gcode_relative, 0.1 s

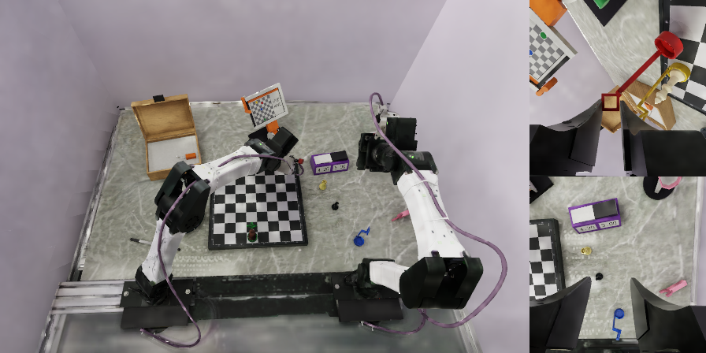R 313 -318 225, 69 -3 -72, -5 -100 -1, 52. L 433 29 138, 71 12 -70, -69 31 -65, 21. Camera -173 22 953, 52 -4 -86, -4 -100 2

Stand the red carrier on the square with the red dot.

T1 G91 G1 X0.0 Y0.0 Z0.0 A0.0 B0.0 C0.0 S51.9
T2 G91 G1 X-13.0 Y-4.7 Z-0.6 A2.2 B-1.2 C-1.2 S0.0
